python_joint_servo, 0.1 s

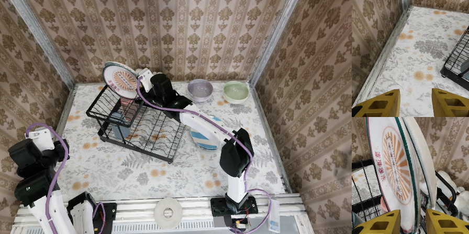R joints 42 108 100 -10 3 -6, 440 78 310, 74 59 -32, 64 -76 10, 22. L joints 32 34 54 -54 12 8, 197 385 270, 80 25 -55, 30 -95 0, 30. Camera -136 -34 924, 56 -3 -83, -4 -100 1
right.servo_j([0.738, 1.883, 1.742, -0.175, 0.061, -0.100])
right.gripper.move(0.022)
left.servo_j([0.560, 0.585, 0.945, -0.943, 0.207, 0.138])
left.gripper.move(0.030)

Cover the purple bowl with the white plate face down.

right.servo_j([0.728, 1.929, 1.792, -0.128, 0.034, -0.105])
